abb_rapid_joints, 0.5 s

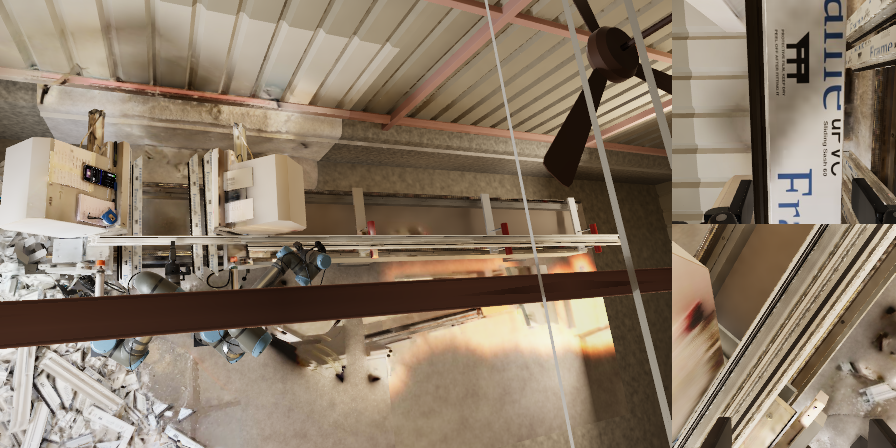R joints -135 -99 -82 -82 110 11, 384 -701 456, 32 12 -94, -77 -54 -34, 87. L joints -125 -136 -128 84 126 90, 475 -56 287, 100 0 0, 0 0 -100, 67. Camera -2 -2 2652, 22 -39 -90, -9 -92 38
T_ROB_R: MoveAbsJ [-135.1,-98.9,-81.7,-82.2,109.5,11.3], vmax, fine, tool0;
T_ROB_R: g_MoveTo 87.1;
T_ROB_L: MoveAbsJ [-125.2,-135.7,-127.6,84.1,126.4,90.3], vmax, fine, tool0;
T_ROB_L: g_MoveTo 67.1;

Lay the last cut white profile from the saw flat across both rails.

T_ROB_L: MoveAbsJ [-124.6,-135.7,-127.0,83.5,125.8,90.2], vmax, fine, tool0;
T_ROB_L: g_MoveTo 66.8;
